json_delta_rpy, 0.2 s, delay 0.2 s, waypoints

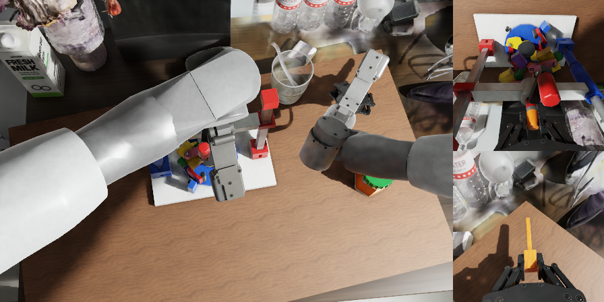R 547 -354 109, 57 -59 -58, -70 -72 4, 16. L 476 -19 304, 27 2 -96, -3 100 2, 16. Camera 169 19 1042, 31 -7 -95, -23 -97 0

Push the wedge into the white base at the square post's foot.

{"right": {"position": {"x": -63.5, "y": 75.5, "z": 16.9}, "rotation": {"roll": 9.1, "pitch": 4.9, "yaw": 23.2}, "grip": 0.01}, "left": {"position": {"x": -0.1, "y": -0.5, "z": 0.1}, "rotation": {"roll": 0.1, "pitch": -0.1, "yaw": 0.1}, "grip": 0.06}}
